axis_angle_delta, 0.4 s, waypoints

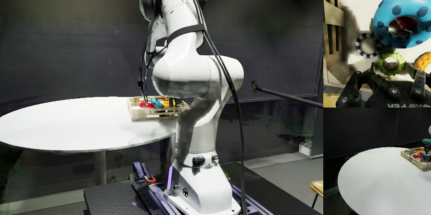R 622 -227 16, -2 -1 -100, 100 -4 -1, 80. Camera -641 381 359, 89 -38 -23, -39 -92 0

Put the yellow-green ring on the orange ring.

position: 0.1 0.0 -0.5; rotation: 0.72 -0.68 0.13 1.1; gripper: 7.6
